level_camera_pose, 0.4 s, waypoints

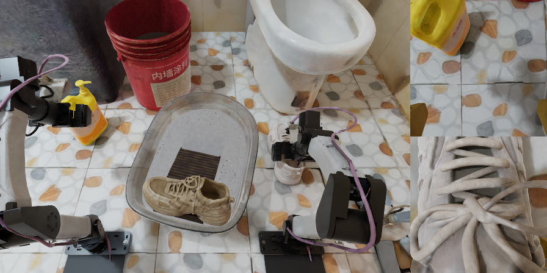R 305 777 443, 1 94 34, 100 -1 -1, 93. L -395 550 437, -1 87 48, 100 0 1, 94. Camera 856, 0 83 56, 100 1 0
R576694361501594534600499499093 L401638359499587548600500501094

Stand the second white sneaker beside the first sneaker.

R575694362500593537600500500094 L401637359
